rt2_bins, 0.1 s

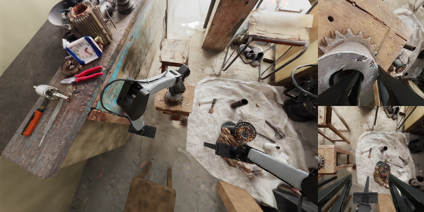R 277 -352 313, 47 0 -89, 2 -100 0, 81. L 320 97 64, 12 -20 -97, 43 -87 23, 34. Camera 19 104 683, 26 17 -95, 23 -97 -11

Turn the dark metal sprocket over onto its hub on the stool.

0 129 138 124 137 131 131 47 127 130 130 122 125 128 255
